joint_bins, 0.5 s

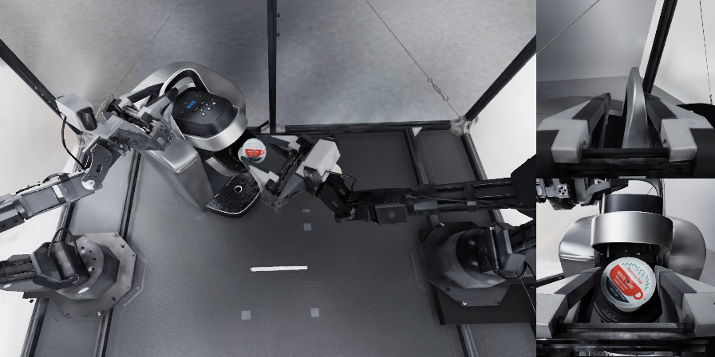R joints -10 4 26 40 -42 -36, 177 46 317, 56 83 5, 83 -56 2, 49. L joints 35 -35 51 -42 -30 28, 272 208 384, 82 -57 10, -57 -79 21, 28. Camera -143 18 841, 44 0 -90, -3 -100 -2

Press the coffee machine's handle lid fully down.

124 141 123 118 124 138 164 128 128 128 128 128 128 120
